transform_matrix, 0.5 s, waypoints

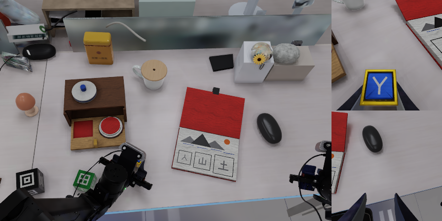R 233 -430 170, 63 -14 -77, -21 -98 0, 39. L 339 26 21, 73 -46 -51, -54 -84 -1, 40. Camera 30 15 865, 49 -9 -86, -7 -100 7
right matrix: 0.748 -0.212 0.629 0.233 -0.160 -0.977 -0.139 -0.430 0.644 0.004 -0.765 0.170; gripper: 0.039
left matrix: 0.423 -0.538 0.729 0.339 -0.280 -0.843 -0.459 0.026 0.862 -0.010 -0.507 0.021; gripper: 0.040

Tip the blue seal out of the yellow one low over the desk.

right matrix: 0.749 -0.212 0.628 0.233 -0.159 -0.977 -0.140 -0.430 0.644 0.005 -0.765 0.170; gripper: 0.040
left matrix: 0.431 -0.538 0.725 0.338 -0.280 -0.843 -0.459 0.027 0.858 -0.005 -0.514 0.018; gripper: 0.060
